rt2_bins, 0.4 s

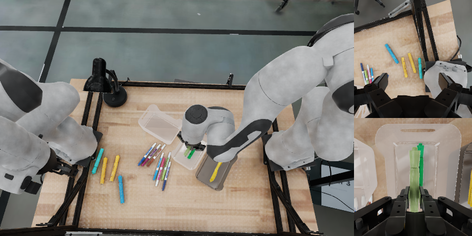R -5 -38 97, -1 -2 -100, -51 -86 2, 16. L -173 383 351, -1 0 -100, 28 96 0, 85. Camera -305 37 1043, 42 -1 -91, 2 -100 2

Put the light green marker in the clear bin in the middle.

0 127 128 107 127 127 128 173 128 128 128 128 128 128 0
